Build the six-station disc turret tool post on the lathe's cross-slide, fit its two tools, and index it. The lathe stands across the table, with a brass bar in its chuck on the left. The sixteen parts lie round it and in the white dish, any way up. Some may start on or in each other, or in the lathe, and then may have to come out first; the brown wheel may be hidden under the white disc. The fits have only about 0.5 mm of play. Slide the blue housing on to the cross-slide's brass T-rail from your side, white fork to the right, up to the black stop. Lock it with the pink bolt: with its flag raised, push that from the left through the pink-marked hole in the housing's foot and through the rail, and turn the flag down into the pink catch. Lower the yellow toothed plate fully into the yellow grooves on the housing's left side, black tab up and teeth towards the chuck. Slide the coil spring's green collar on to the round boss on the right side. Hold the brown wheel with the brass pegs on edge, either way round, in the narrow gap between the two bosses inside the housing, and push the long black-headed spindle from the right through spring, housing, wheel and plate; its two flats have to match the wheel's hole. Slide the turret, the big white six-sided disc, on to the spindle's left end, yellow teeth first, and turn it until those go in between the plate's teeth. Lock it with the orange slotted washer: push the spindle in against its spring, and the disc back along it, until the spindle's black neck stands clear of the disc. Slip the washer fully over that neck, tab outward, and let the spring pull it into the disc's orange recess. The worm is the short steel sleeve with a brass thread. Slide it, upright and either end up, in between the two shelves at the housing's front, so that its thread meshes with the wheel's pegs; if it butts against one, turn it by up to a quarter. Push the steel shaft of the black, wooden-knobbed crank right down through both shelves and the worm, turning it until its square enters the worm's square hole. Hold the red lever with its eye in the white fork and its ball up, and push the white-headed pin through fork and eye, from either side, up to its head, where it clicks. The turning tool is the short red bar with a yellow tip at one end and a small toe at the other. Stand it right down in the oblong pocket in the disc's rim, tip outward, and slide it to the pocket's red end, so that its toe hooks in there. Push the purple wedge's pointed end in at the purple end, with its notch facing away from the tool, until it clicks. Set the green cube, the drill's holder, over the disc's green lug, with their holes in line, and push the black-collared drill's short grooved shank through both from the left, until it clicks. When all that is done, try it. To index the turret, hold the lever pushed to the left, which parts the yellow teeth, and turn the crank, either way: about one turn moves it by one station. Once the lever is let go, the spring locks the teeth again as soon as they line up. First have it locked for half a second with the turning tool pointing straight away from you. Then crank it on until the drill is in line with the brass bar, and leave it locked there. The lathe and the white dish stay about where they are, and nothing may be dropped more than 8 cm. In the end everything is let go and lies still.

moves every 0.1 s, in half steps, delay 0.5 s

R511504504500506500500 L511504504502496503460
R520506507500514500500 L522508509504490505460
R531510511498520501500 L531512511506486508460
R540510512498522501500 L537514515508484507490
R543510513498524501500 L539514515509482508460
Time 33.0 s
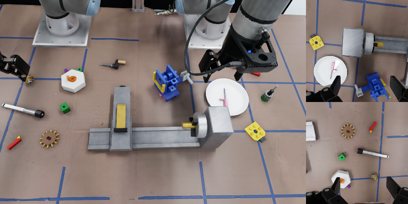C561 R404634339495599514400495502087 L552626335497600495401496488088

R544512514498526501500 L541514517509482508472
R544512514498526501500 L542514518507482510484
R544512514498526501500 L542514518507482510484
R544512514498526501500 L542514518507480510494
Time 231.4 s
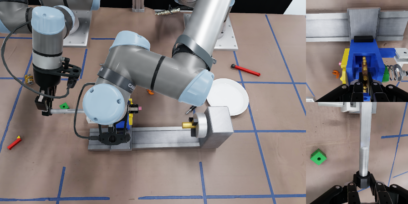C561 R420668330477588458503457410027 L479664331499590543400500498010

R514502502
R514502502
R511502501
R511502501
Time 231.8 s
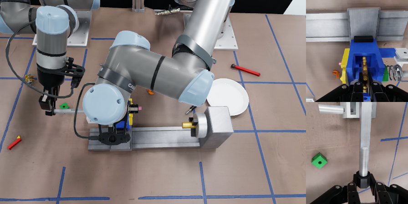C561 R422668331477588458502457410027 L479664331499590543400500498010

R510502500
R508502501
R506502501
R506502501
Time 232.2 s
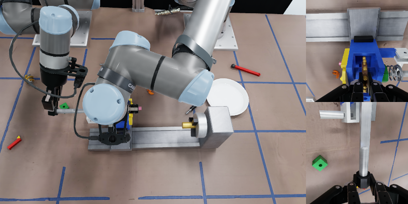C561 R424668331477588458502457410027 L479664331499590543400500498010

R506502501
R507502502
R508502501
R506502501
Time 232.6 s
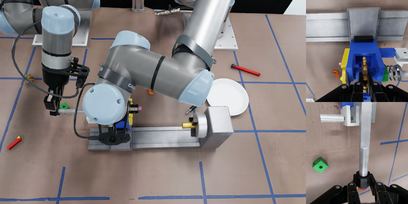C561 R426668331477588458502457410027 L479664331499590543400500498010

R506502501
R506502501
R506502501
R507502500
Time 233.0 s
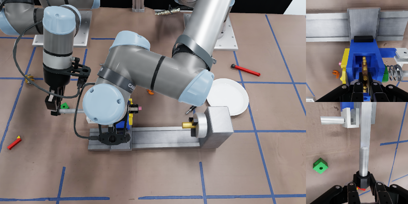C561 R426668331477588458502457410027 L479664331499590543400500498010

R507502500
R506500501
hold
hold
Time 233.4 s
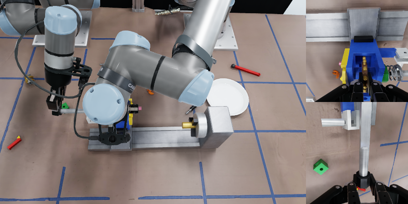C561 R427668331477588458503458409027 L479664331499590543400500498010

hold
hold
hold
R508500501
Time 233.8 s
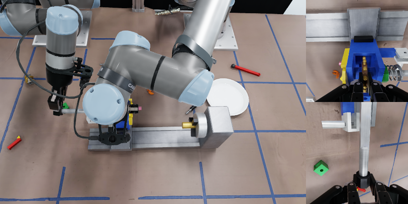C561 R428668331477588458503458409027 L479664331499590543400500498010

R516500501
R520500500
R524502499
R526502500
R526502500
R523502500
R520502500
R518502501
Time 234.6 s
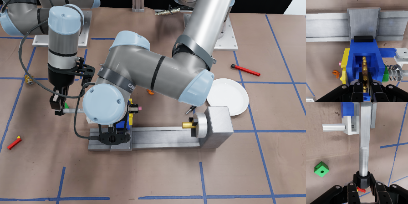C561 R430668331477588458503458409027 L479664331499590543400500498010

R516502501
R516500501
R513500500500498500490
R513502500
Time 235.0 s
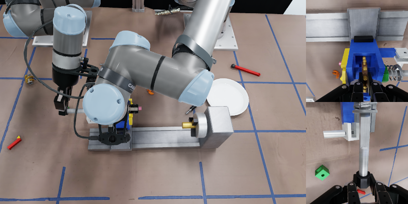C561 R433668331477588458503458409027 L479664331499590543400500498010

R513502500
R511502501
R510502500
R508502501
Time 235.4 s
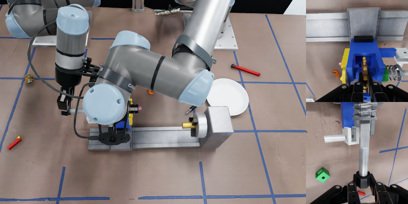C561 R435668331477588458503458409027 L479664331499590543400500498010

R508502501
R508502501
R508502501
R507502500
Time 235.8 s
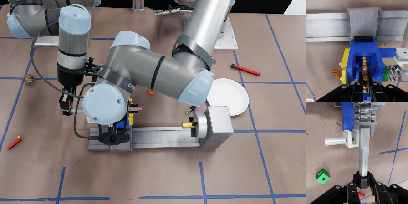C561 R436668331477588458503458409027 L479664331499590543400500498010

R507502500
R507502500
R508502501
R508502501
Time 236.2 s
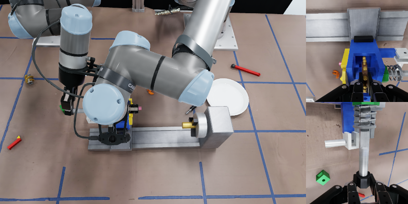C561 R437668331477588458503458410027 L479664331499590543400500498010

R508502501
R506502501
hold
hold
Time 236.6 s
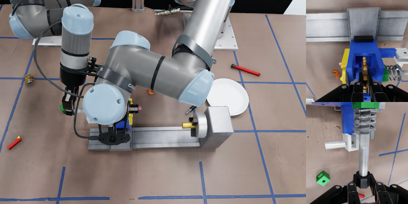C561 R438668331477588458503458409027 L479664331499590543400500498010

hold
hold
L500500500502498499514
L500500500502498499505
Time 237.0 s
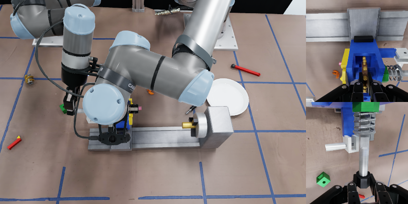C561 R439668331477588458503458410027 L479664331499590543400500498010

L500500500502498499505
L500502500500500500505
hold
hold
hold
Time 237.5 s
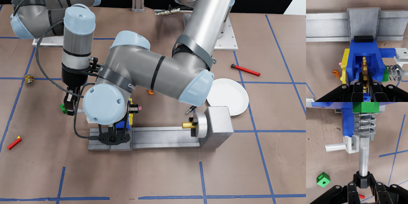C561 R439668331477588458503458409027 L479664331499590543400500497010

hold
hold
hold
hold
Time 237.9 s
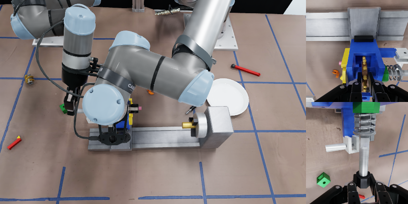C561 R439668331477588458503458409027 L479664331499590543400501497015

hold
hold
hold
hold
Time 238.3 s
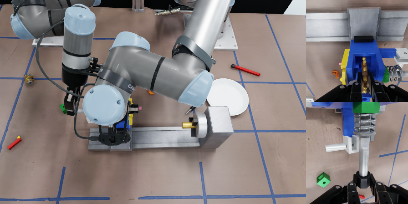C561 R439668331477588458503458409027 L479664331499590543400500497015

L499486496
L500476490
L501466484
L500462480
L501462479
L501462479
L501462479
L501462479
R503500500 L512466486
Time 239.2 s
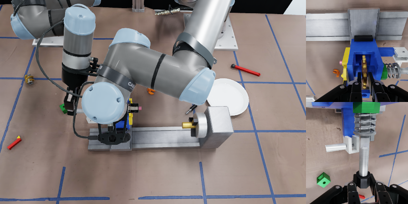C561 R439668331477588458503458409027 L479661330499591542400500497015

R507498500 L521470491
R510498500497500500490 L529472495
R513498500 L532476498
R514500499 L535476503
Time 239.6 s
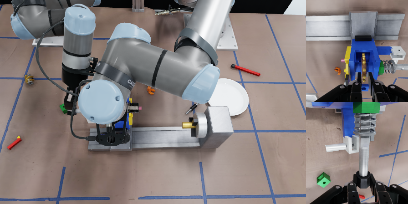C561 R439668331477588458503458409027 L479655328499591542400500497015

R514500499 L539480508
R514502499 L541484511
R516502501497500500490 L544486511
R516500501 L544488514501500502513
